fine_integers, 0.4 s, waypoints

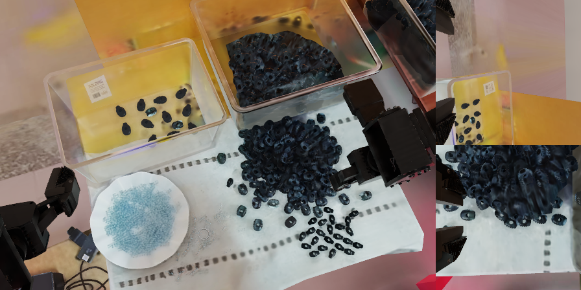R 327 -298 45, 10 -2 -99, -7 -100 1, 29. L 481 232 240, 81 -11 -58, -14 -99 -1, 82. Camera 172 46 879, 35 -14 -92, -37 -93 0
32683,-29770,4530,31203,-1117,1585,2890,48071,23186,23985,27330,-2035,14118,8240

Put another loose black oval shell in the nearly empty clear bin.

32924,-29688,1961,31225,-846,1614,2878,48072,23187,23985,27330,-2035,14118,8240
